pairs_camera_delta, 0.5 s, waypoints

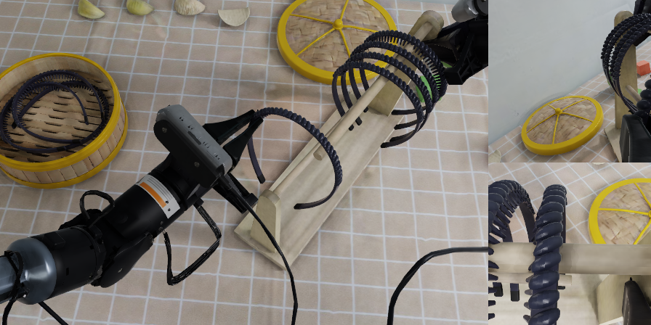R 250 -159 741, -61 -11 78, 61 -69 38, 11. L 6 -46 643, 69 -60 41, 68 73 -7, 5. Camera 753, 0 -50 -86

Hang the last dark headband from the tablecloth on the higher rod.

R: position x=+0 y=+0 z=+0 rotation rx=+0.1 ry=+0.0 rz=+0.0 grip=-5 | L: position x=+61 y=-18 z=+39 rotation rx=+0.4 ry=+0.8 rz=-0.2 grip=-5
